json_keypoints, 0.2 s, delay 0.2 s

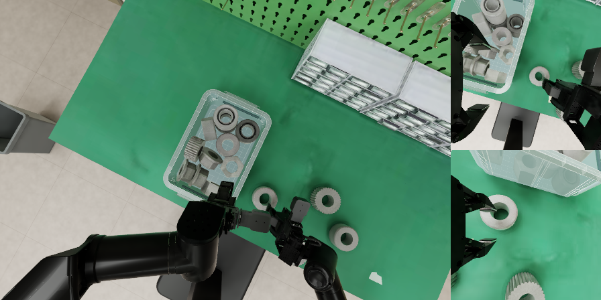R 503 -35 81, 31 16 -94, 15 -98 -12, 59. L 464 162 237, 8 -14 -99, -96 -28 -4, 106. Camera 567 216 967, 7 3 -100, 43 -90 0
{"right": {"points": [465.6, -54.9, 193.6, 497.1, 3.5, 86.1, 509.4, -74.0, 76.6]}, "left": {"points": [454.2, 178.4, 355.7, 403.2, 144.4, 234.9, 523.9, 179.5, 239.5]}}

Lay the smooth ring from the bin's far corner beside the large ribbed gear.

{"right": {"points": [474.1, -50.8, 178.3, 507.0, 7.7, 71.3, 519.2, -69.4, 61.9]}, "left": {"points": [454.3, 178.3, 355.6, 402.8, 144.5, 234.9, 524.0, 179.6, 239.4]}}
